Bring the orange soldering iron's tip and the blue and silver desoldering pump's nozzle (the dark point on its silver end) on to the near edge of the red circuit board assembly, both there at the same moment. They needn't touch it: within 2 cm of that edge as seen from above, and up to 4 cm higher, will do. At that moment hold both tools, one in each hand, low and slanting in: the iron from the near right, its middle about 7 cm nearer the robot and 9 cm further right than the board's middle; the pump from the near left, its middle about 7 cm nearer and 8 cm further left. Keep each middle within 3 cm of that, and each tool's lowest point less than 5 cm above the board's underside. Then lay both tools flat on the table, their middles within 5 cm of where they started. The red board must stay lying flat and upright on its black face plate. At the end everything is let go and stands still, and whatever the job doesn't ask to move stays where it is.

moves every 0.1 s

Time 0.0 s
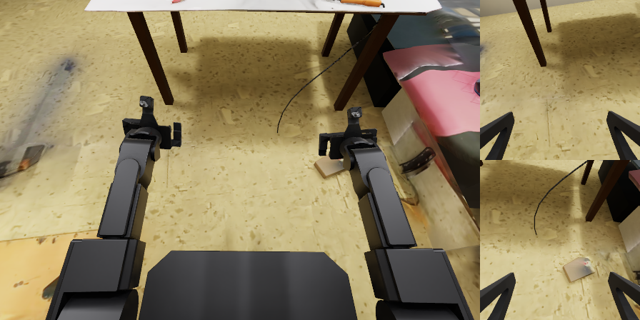C560 R576625346509555583599485500100e582600229 L442619352494549587599513500099e434601234

R499493500499497500500 L501494500499500500500
R500485500498493499500 L500488500498500500500
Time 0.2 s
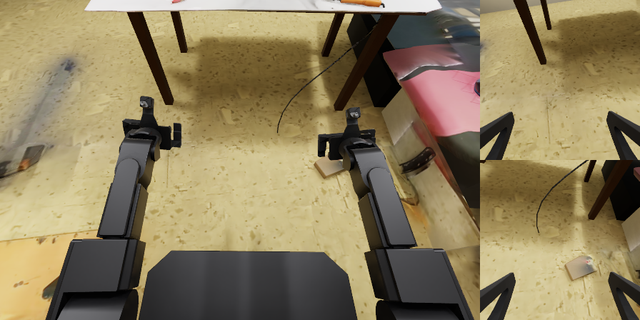C560 R575626345505558582599486504100e583600229 L442620352494552585599513500099e434601234

R503468502497488497493 L501473503497502499495
R505456504497484496493 L503463506497503499495
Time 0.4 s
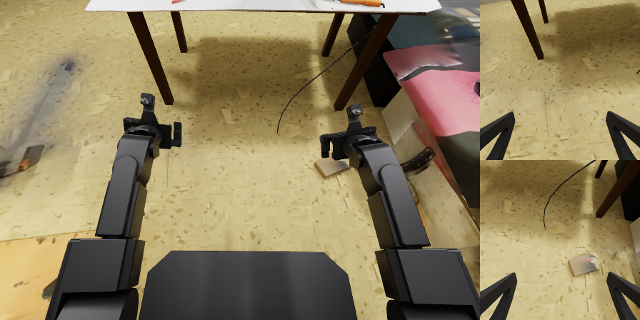C560 R574622344497562578598486514094e588598230 L444617351496557582599512497096e434600235

R504446509499483496491 L501453511499502500492
R502446508499482496495 L502454510498502499495
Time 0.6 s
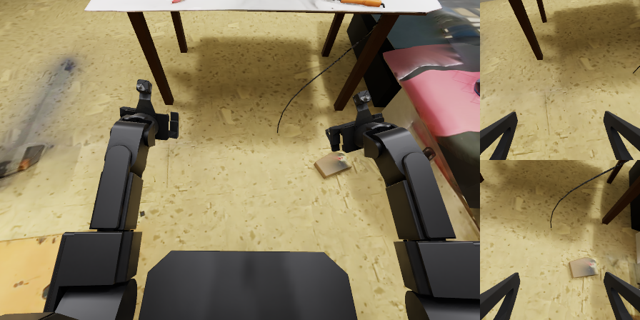C560 R574613345488565575595486527088e595595233 L444610352497559580599511495091e433600238

R500451506498482496492 L504457509497502499492
R501455505497482495495 L504458508497502500495
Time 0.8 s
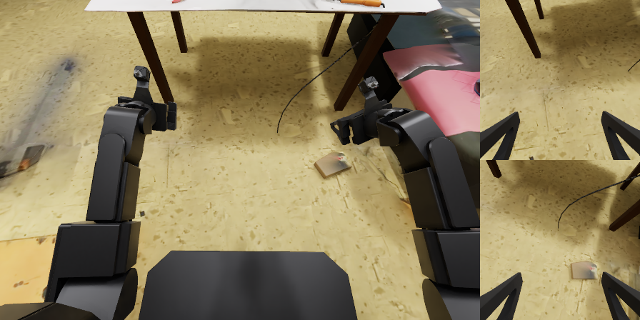C560 R573605345479568570590486541083e602591237 L445604353498563577599510494086e433599243

R500456506497482495492 L506458509497503499491
R501457507497482495495 L507459509497503499494
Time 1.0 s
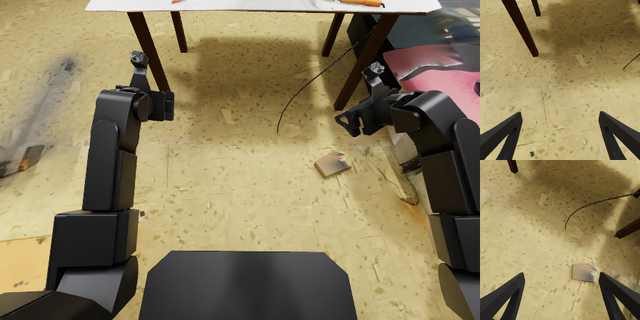C560 R572597345470571564583486554078e607586243 L447597354500567574599509492080e433597247

R502460506497483496491 L508460510497503499490
R503464506496484496494 L509461510496503499494
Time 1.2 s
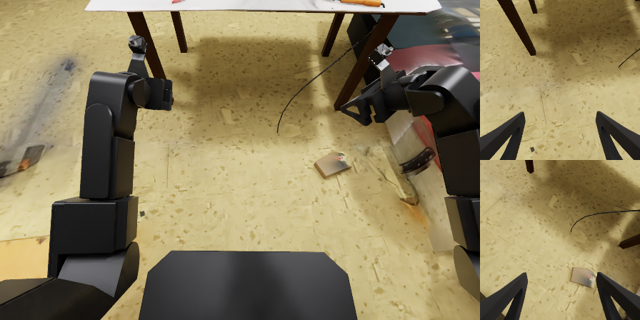C560 R571591346465572560577486562073e611582247 L448593355502569572599508490075e433596252

R504470505494484496491 L509462510496503500490
R503471506494483496495 L511463510496504499494
